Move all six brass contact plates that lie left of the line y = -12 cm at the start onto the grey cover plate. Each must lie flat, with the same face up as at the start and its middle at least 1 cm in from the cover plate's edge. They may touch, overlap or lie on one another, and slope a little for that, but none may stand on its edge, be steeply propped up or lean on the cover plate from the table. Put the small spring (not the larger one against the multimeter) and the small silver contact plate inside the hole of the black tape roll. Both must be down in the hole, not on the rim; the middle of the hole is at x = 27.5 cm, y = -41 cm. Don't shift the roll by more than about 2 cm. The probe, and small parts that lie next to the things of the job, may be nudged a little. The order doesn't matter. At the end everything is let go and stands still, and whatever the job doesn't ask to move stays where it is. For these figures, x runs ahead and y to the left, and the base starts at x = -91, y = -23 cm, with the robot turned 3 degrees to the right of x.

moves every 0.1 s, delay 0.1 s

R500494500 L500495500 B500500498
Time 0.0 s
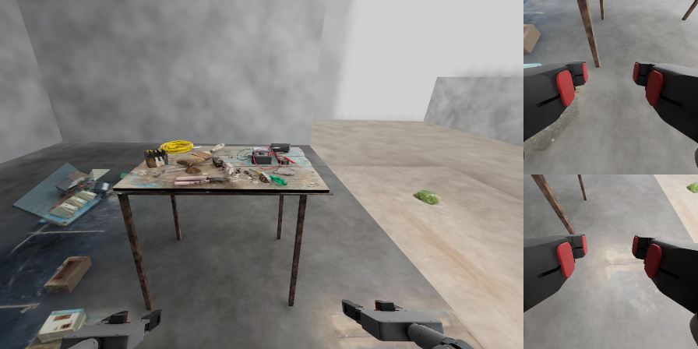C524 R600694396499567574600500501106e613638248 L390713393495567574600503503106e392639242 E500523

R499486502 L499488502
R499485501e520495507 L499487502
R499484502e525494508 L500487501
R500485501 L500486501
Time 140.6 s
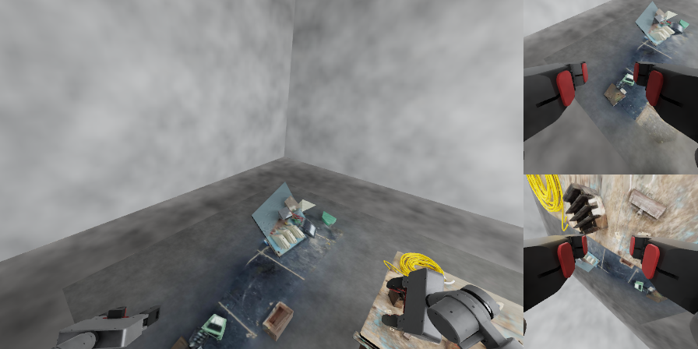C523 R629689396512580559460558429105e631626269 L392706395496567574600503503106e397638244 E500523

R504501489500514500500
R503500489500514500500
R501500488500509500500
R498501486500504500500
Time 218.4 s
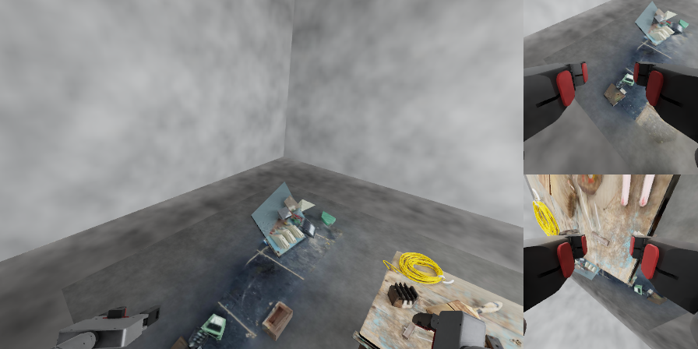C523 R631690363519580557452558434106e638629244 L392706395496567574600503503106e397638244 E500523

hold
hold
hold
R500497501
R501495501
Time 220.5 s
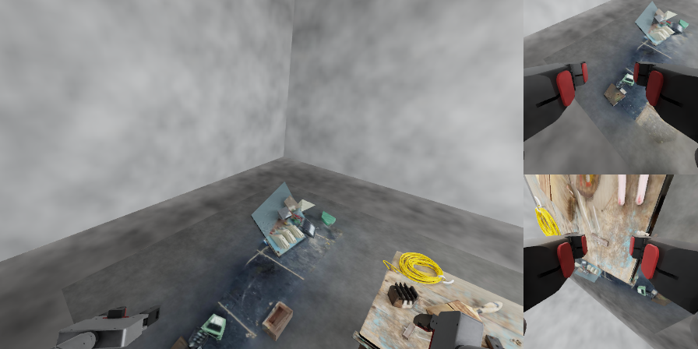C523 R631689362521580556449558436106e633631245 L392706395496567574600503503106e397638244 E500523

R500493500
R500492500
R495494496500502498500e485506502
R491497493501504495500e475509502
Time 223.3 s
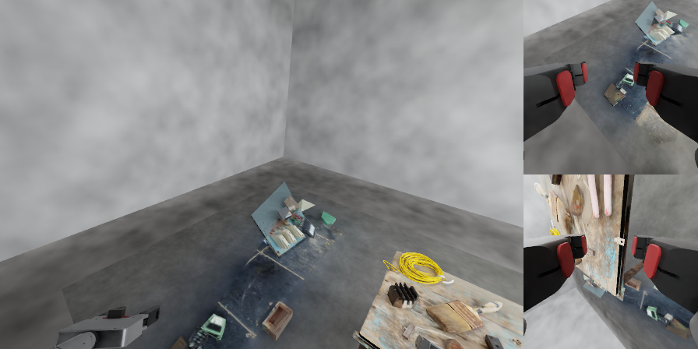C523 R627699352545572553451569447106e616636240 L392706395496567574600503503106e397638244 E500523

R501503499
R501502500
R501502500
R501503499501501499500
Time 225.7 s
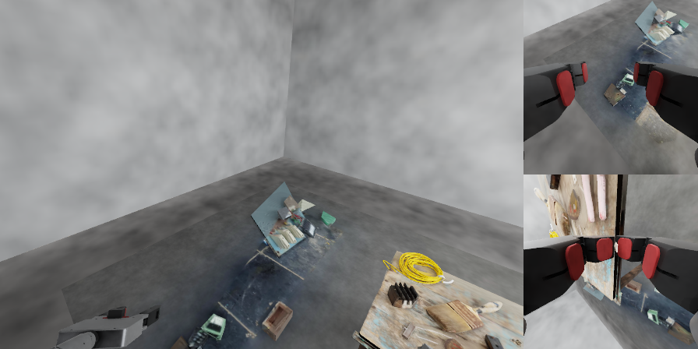C523 R628700350547572552451570448002e615636239 L392706395496567574600503503106e397638244 E500523

R499488499
R500488500
R501486501
R501486501
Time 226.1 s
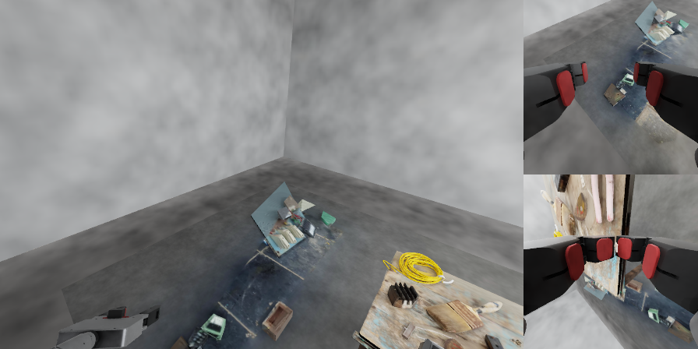C523 R628695350547571552451570448002e615636241 L392706395496567574600503503106e397638244 E500523

R500486500
R500486500
R501489501
R500494501
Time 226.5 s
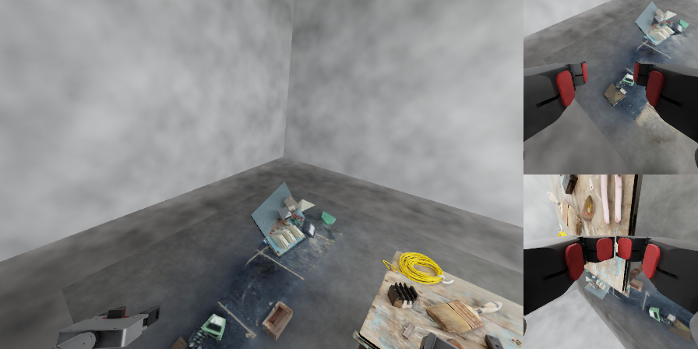C523 R628689350547571552451570448002e614636243 L392706395496567574600503503106e397638244 E500523

R500499500
hold
hold
R506499501500500499500e501500501
R524497502499502496500e505499504
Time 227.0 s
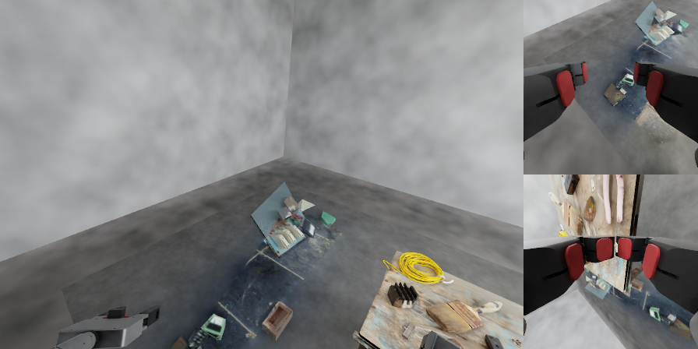C523 R628688350547571552451570448002e614636243 L392706395496567574600503503106e397638244 E500523

R548494504497504492500e510498509
R571490504495505489500e516496512
R591486501494507488500e521494514
R607480494493510487500e525492516
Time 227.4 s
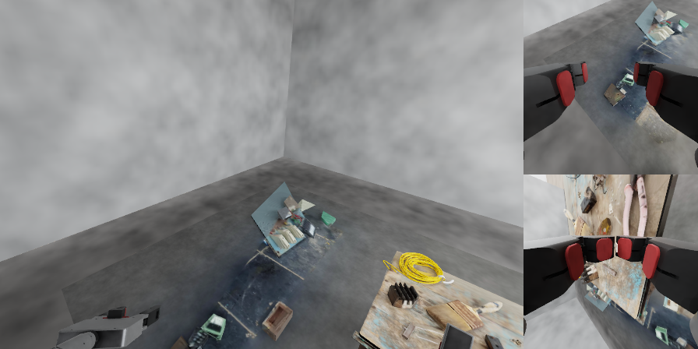C523 R652685351559567545457573447002e619635247 L392706395496567574600503503106e397638244 E500523

R618475485491512488500e528490519
R625471474490515490500e530487520
R625469459489517493500e531485520
R619471447489517497500e532483518
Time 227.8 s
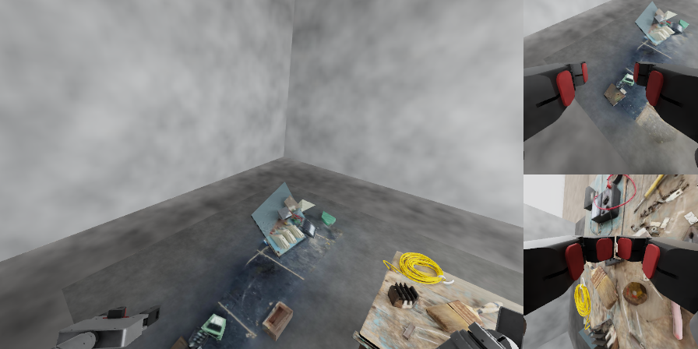C523 R703675343576561522459572444002e631630255 L392706395496567574600503503106e397638244 E500523

R610475435491518501500e532481515
R594483428493517506500e531480514
R576495423494516511500e529479512
R557506427497514514500e528478511
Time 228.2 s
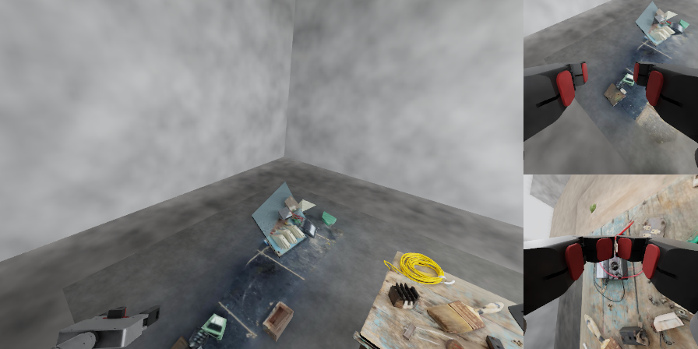C523 R748667314575565493442562447002e644622262 L392706395496567574600503503106e397638244 E500523

R538517435501512517500e525478509
R520525446504509520500e523478507
R505531462507506520500e521479505
R494533479510503519500e518482503
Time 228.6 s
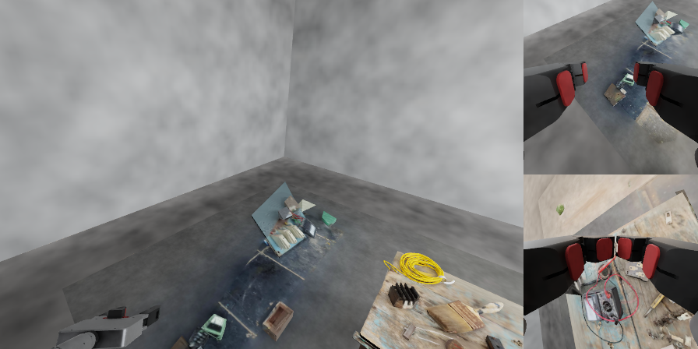C523 R762675287553583484420543459002e655613265 L392706395496567574600503503106e397638244 E500523

R488531493511500518500e516483502
R483528504512499516500e513485502
R483522511512498513500e510488501
R485516515510498510500e508490500
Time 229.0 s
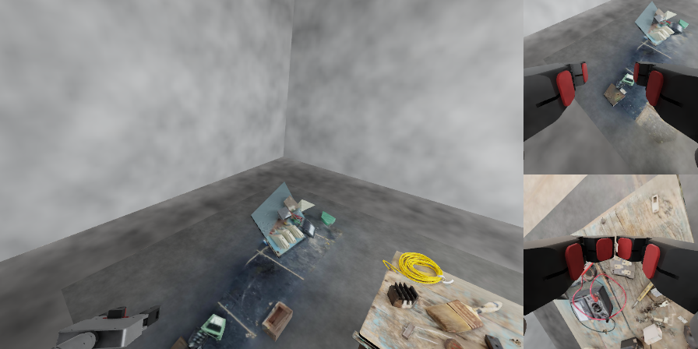C523 R756689285530595498411527464002e661607266 L392706395496567574600503503106e397638244 E500523

R488510514508498507500e506493500
R493505509505499504500e503496500
R498502503e501499500
hold
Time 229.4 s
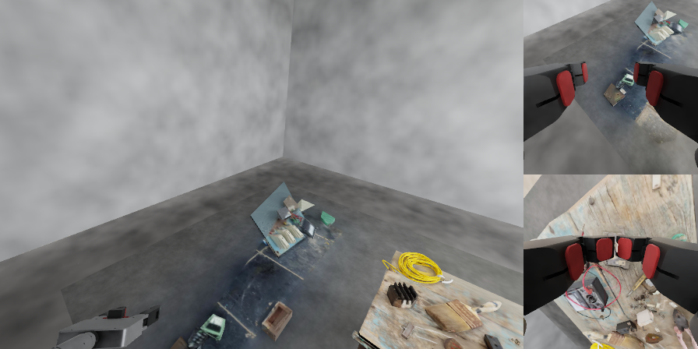C523 R752693290521598508409522464002e663604266 L392706395496567574600503503106e397638244 E500523

hold
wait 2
R500502501
R500504501
R500504500
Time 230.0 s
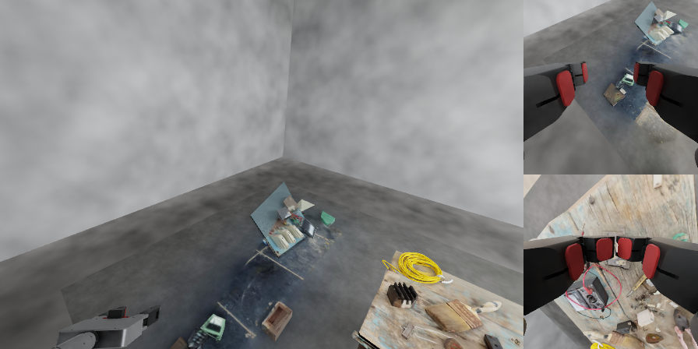C523 R752694290521597508409522464002e663604266 L392706395496567574600503503106e397638244 E500523

R500504501
R499504501
R499504500
R500503500
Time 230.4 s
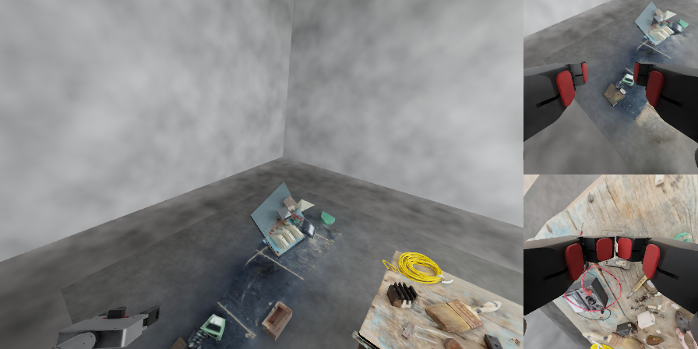C523 R752695290521598508409522464002e663604266 L392706395496567574600503503106e397638244 E500523

R500503501
R500504501
R500504500
R500504501
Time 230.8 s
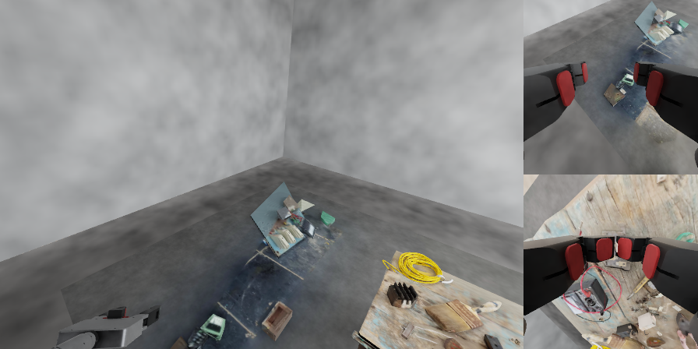C523 R752697290521597508409522464002e663605266 L392706395496567574600503503106e397638244 E500523

R500503501
R499503500e500503495
R499503500e500503495
hold
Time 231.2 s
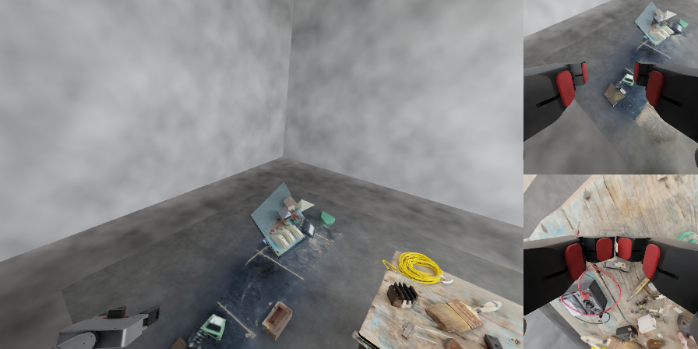C523 R751699290520598508409522465002e663606265 L392706395496567574600503503106e397638244 E500523

hold
hold
hold
R500500501500500500505
R500499500500500500505
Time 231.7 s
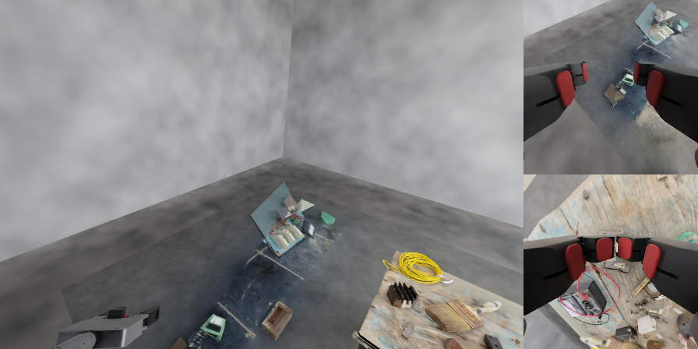C523 R751699290520598508409522464002e663606265 L392706395496567574600503503106e397638244 E500523

R500499500500500500505
R501500500
hold
hold
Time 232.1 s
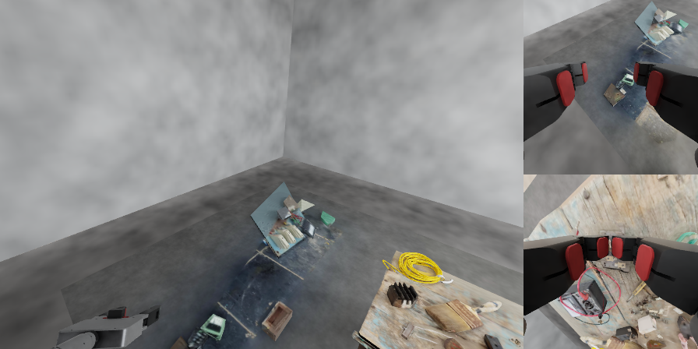C523 R751699291520598508409522464003e663606265 L392706395496567574600503503106e397638244 E500523

hold
hold
hold
hold
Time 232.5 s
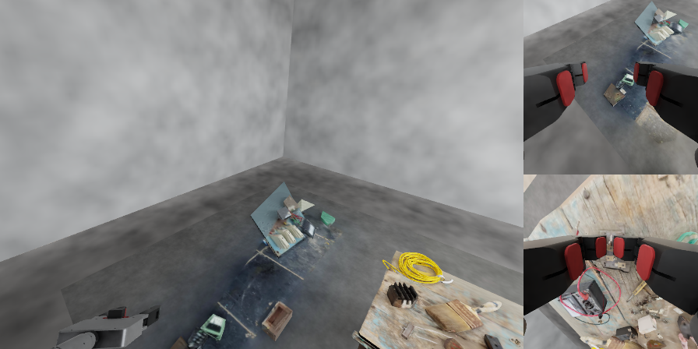C523 R751699291520598508409522464006e663606265 L392706395496567574600503503106e397638244 E500523

hold
hold
hold
hold
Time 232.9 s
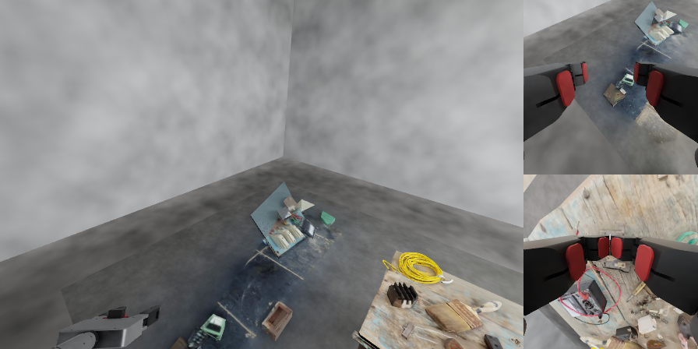C523 R751699291520598508409522464003e663606265 L392706395496567574600503503106e397638244 E500523

hold
hold
hold
hold
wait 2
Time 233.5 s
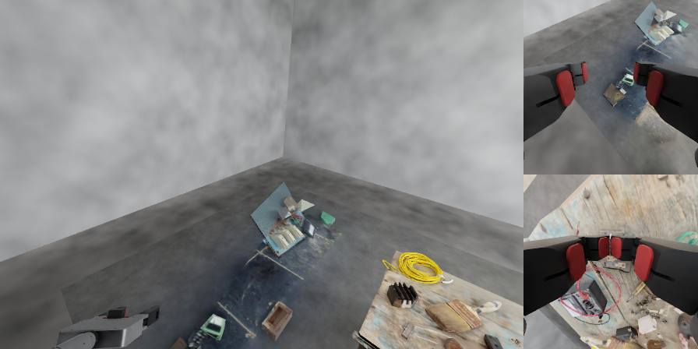C523 R751699291521598508409522464004e663606265 L392706395496567574600503503106e397638244 E500523

hold
hold
hold
hold
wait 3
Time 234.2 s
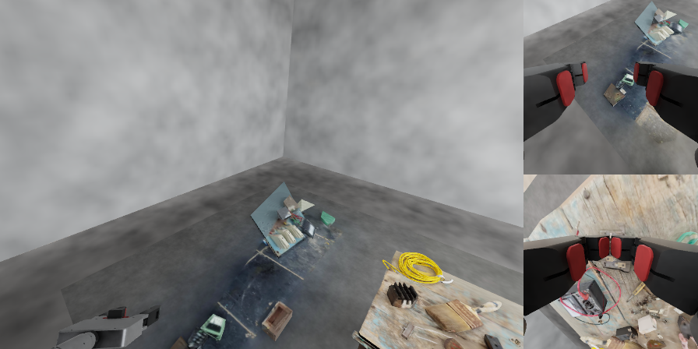C523 R751699291521598508409522464004e663606265 L392706395496567574600503503106e397638244 E500523

hold
hold
hold
hold
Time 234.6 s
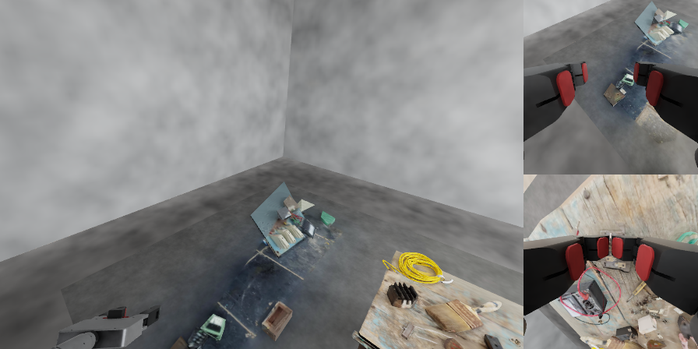C523 R751699291521598508409522464003e663606265 L392706395496567574600503503106e397638244 E500523

hold
hold
hold
hold
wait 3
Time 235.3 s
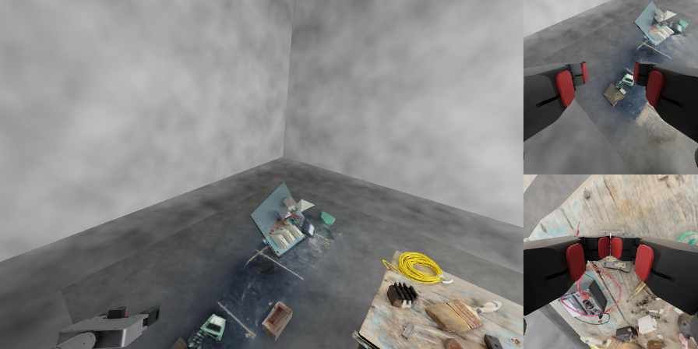C523 R751699291521598508409522464003e663606265 L392706395496567574600503503106e397638244 E500523

hold
hold
hold
hold
hold
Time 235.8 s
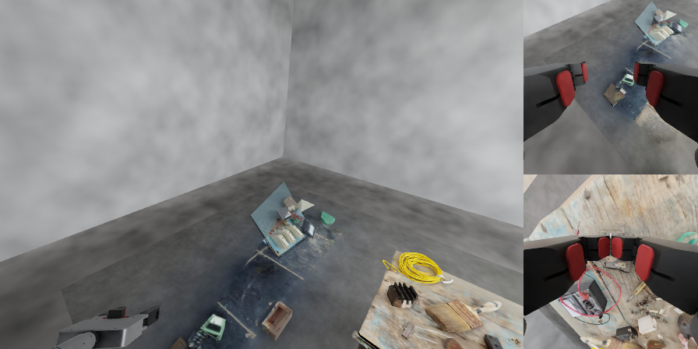C523 R752699291521598508409522464003e663606265 L392706395496567574600503503106e397638244 E500523

hold
hold
hold
hold
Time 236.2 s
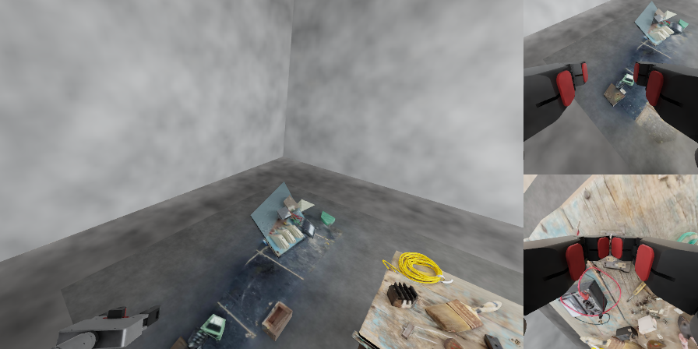C523 R752699291521598508409522464003e663606265 L392706395496567574600503503106e397638244 E500523

hold
hold
hold
hold
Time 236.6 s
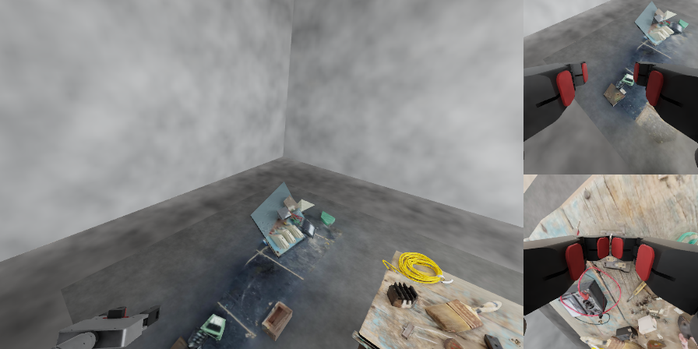C523 R752699291521598508409522464003e663606265 L392706395496567574600503503106e397638244 E500523

hold
hold
hold
hold
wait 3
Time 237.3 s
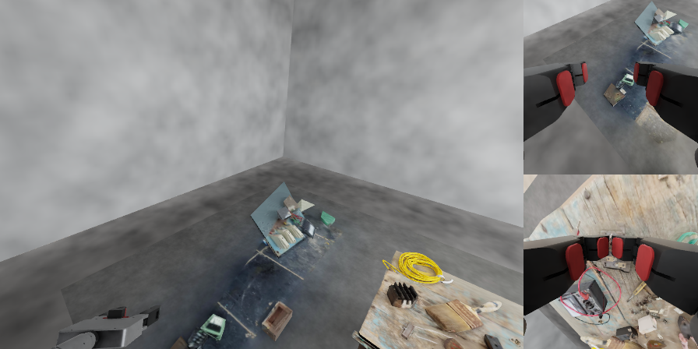C523 R752699291521598508409522464003e663606265 L392706395496567574600503503106e397638244 E500523

hold
hold
hold
hold
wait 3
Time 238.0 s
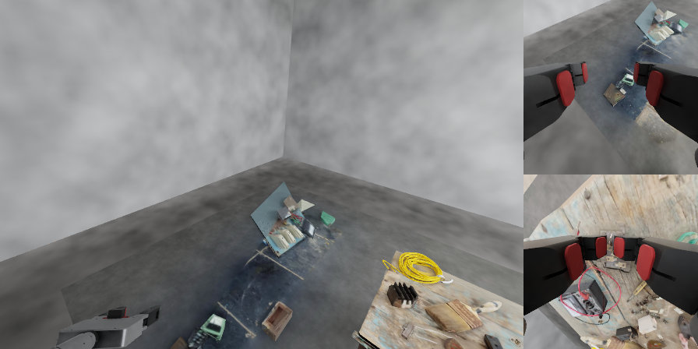C523 R752699291521597508409522464005e663606265 L392706395496567574600503503106e397638244 E500523

hold
hold
hold
hold
hold
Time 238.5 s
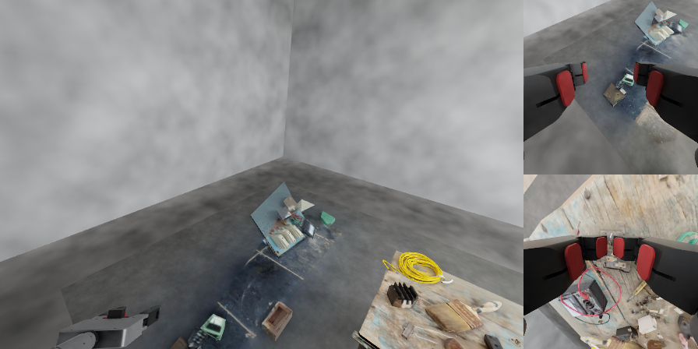C523 R752699291521597508409522464003e662606265 L392706395496567574600503503106e397638244 E500523

R498499499501500496500
R497499499503500492500
R495502498502499494500
R497502498
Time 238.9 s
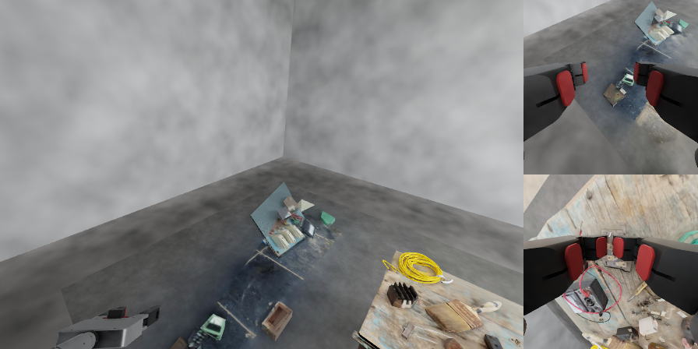C523 R751699291528595511411530465003e657613263 L392706395496567574600503503106e397638244 E500523

R499501500
hold
hold
hold
hold
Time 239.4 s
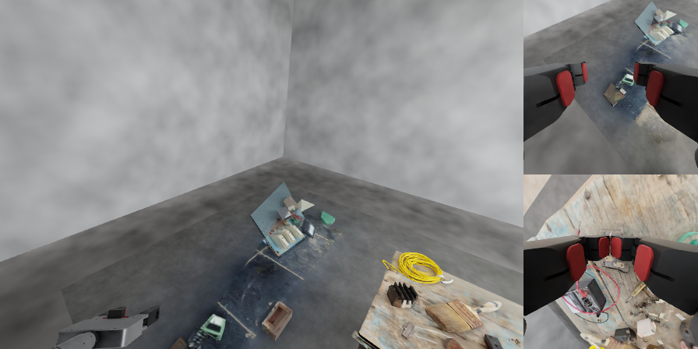C523 R750699290528595511411530465005e655615263 L392706395496567574600503503106e397638244 E500523

hold
hold
hold
hold
hold
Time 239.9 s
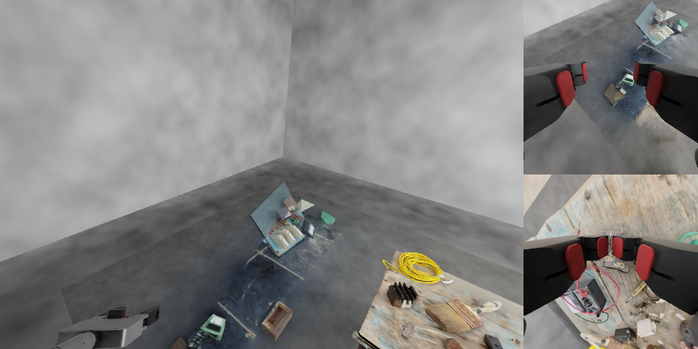C523 R750699290528595511411530465007e656615263 L392706395496567574600503503106e397638244 E500523

hold
R498494499499500504540
R496488498497500507540
R497485498497501508540
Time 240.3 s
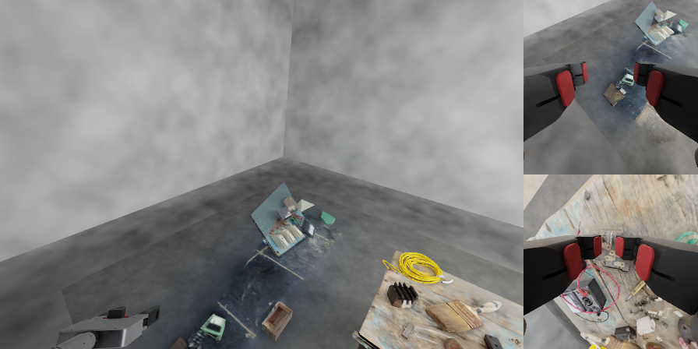C523 R750697290525596510410527464040e658612264 L392706395496567574600503503106e397638244 E500523

R497487497497501509540
R498486500499500505540
R501485500500500501523
R500487500500500500505
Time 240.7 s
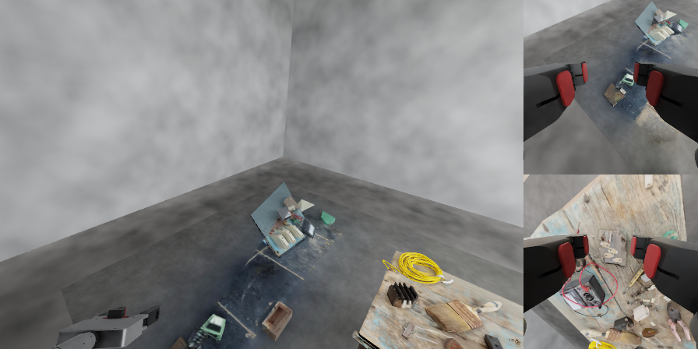C523 R749691290516599506408517464106e666600266 L392706395496567574600503503106e397638244 E500523

R500487500
R498487499500500499500
R496487499501500498500e497509492
R495487499e497511490
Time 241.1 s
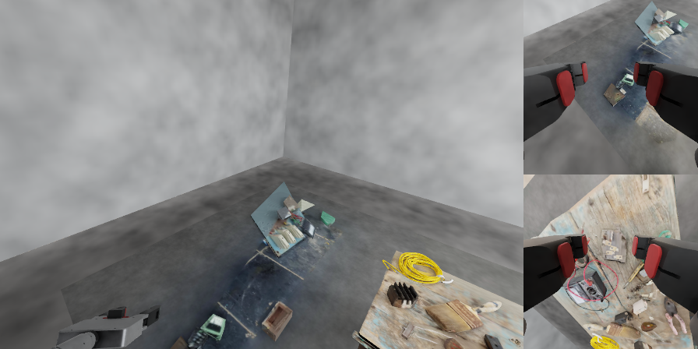C523 R748686290517598507408518464106e666600267 L392706395496567574600503503106e397638244 E500523

R495488498500500498500
R495488497501500497500
R493489498502500497500
R492490497501500496500
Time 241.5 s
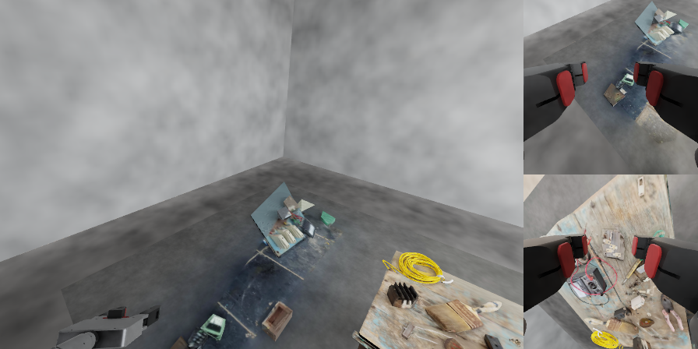C523 R746680289521597509409522465106e664604264 L392706395496567574600503503106e397638244 E500523

R492490497501500496500
R492490497501500497500
R496495498
hold
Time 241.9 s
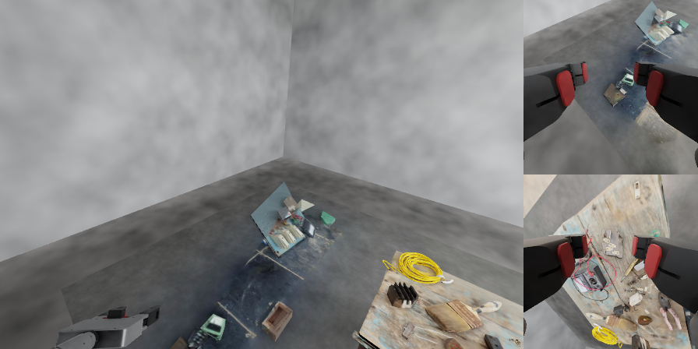C523 R743676288526596510410528465106e660609264 L392706395496567574600503503106e397638244 E500523

hold
hold
R505502501
R511503503501500499500
R513503503501501498500
